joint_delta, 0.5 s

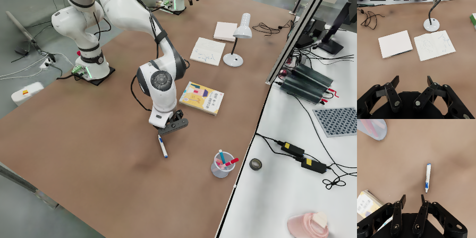R joints -11 33 -11 -100 20 127 6, 616 -711 101, -1 17 -99, -61 -78 -13, 51. L joints -59 -32 7 -166 34 142 -72, 275 261 220, 37 -2 -93, -8 -100 0, 88. Camera 861 -1163 862, -24 54 -80, 88 47 6

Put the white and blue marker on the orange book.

R538490460445444582545499 L500500500500500500500501
